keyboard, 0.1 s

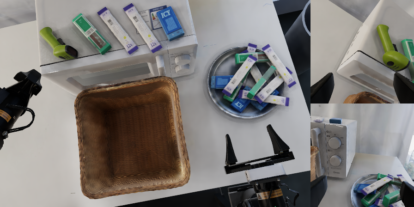R 172 674 57, -21 11 97, 98 -2 22, 99. L -361 552 165, -8 70 71, 77 -41 49, 78. Camera 889, -10 97 21, 100 10 0

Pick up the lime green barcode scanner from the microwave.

L> d7 f3 w12 k1 q1 l1 x1
